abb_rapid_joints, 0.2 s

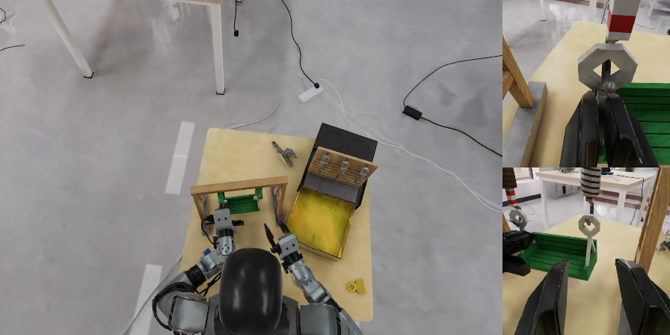R joints -2 -34 31 -29 19 0 -8, 262 -46 119, 86 51 -6, 52 -86 0, 34. L joints -23 31 -43 -13 -39 1 59, 331 112 70, 96 16 -24, 18 -98 7, 4. Camera 9 22 1073, 42 1 -91, 7 -100 2
T_ROB_R: MoveAbsJ [-1.9,-33.6,31.5,-29.3,19.2,-0.1,-7.8], vmax, fine, tool0;
T_ROB_R: g_MoveTo 33.7;
T_ROB_L: MoveAbsJ [-23.0,31.2,-43.1,-13.4,-39.4,1.0,59.4], vmax, fine, tool0;
T_ROB_L: g_MoveTo 4.4;

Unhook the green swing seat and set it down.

T_ROB_R: g_MoveTo 34.0;
T_ROB_L: MoveAbsJ [-23.7,33.0,-43.1,-18.0,-39.8,5.2,61.8], vmax, fine, tool0;
T_ROB_L: g_MoveTo 0.0;
